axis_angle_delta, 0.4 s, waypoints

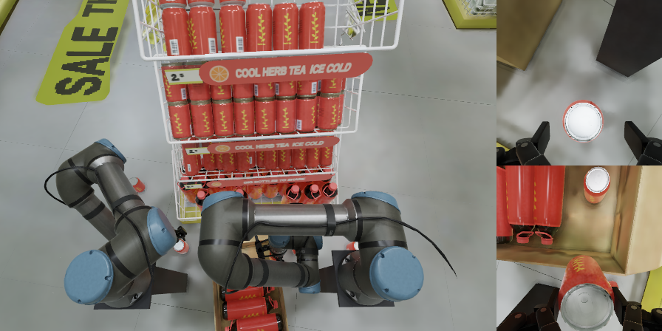R 117 -144 292, -7 -5 -100, 97 23 -8, 64. L 183 358 149, -29 -17 -94, -50 87 0, 88. Camera -28 -9 1564, 42 -1 -91, -1 -100 0

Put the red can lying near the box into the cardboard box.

right position: -0.2 2.8 -1.2; rotation: 0.25 -0.50 -0.83 8.9; gripper: 4.5
left position: 0.1 0.0 -0.1; rotation: -0.09 -0.78 0.62 0.2; gripper: 8.8
